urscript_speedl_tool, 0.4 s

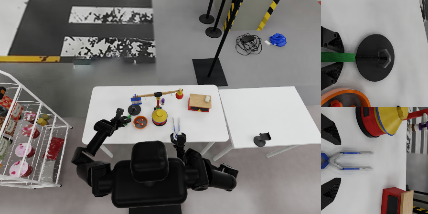R 157 1350 507, -2 50 87, 100 0 2, 65. L -279 1372 655, 30 73 61, 89 1 -45, 18. Camera 1395, 1 87 49, 100 -1 0

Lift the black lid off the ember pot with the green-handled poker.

speedl(in_tool([0.000, 0.000, 0.000, 0.00, 0.00, 0.00]), a=5) # right
rq_move(54) # right
speedl(in_tool([-0.001, 0.001, 0.000, 0.00, 0.00, 0.00]), a=5) # left
rq_move(255) # left
